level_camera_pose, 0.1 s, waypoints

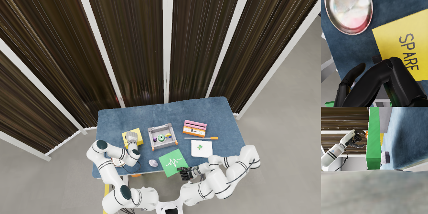R 82 1243 286, -89 1 45, 0 100 -1, 8, tips -15 100 102, -34 109 130, -30 86 77, -42 85 60, -61 80 54. L -240 1193 467, 0 98 -18, 1 18 98, 35, tips 11 92 115, 33 122 142, 31 83 84, 45 84 68, 61 80 58. Camera 1296, -2 83 55, 100 3 0
R521811322411501545500600499008t500500500i500500500m500500500r500500500l500500500 L440798367500598482501518598035t500500500i500500500m500500500r500500500l500500500

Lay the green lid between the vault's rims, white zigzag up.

R518797329410500543500600500000 L440797367500598482501518598040t500501499i500499500
